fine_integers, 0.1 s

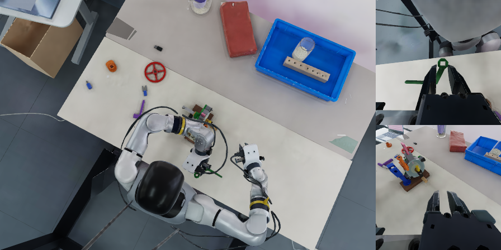R 273 -197 150, 63 51 -58, 63 -78 0, 16. L 114 -81 137, -64 -18 -74, 11 94 -32, 20. Camera 49 -72 1468, 16 7 -98, 40 -91 0
27345,-19700,14965,-24055,-8428,-12381,1551,11365,-8080,13651,-2830,-24250,3496,2024

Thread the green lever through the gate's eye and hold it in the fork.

27341,-19689,14961,-24046,-8444,-12379,1558,11113,-9782,16945,-2138,-23151,4826,0
